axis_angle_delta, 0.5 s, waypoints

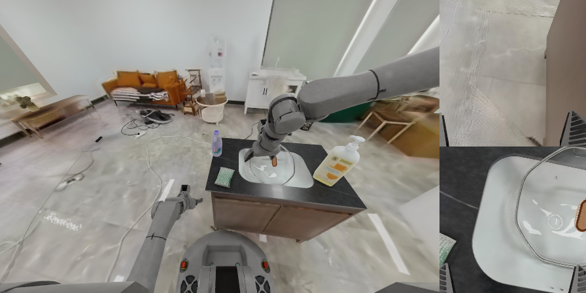R 484 -162 176, 38 -6 -92, 4 -100 8, 119. L 447 212 -183, 51 -3 -86, -1 -100 3, 119. Base. Camera 53 26 640, 75 0 -66, 0 -100 0

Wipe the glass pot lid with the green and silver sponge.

right rotation: -0.38 -0.73 0.56 0.1
left position: 0.0 0.0 0.0
base: 1.8 -0.5 0.4
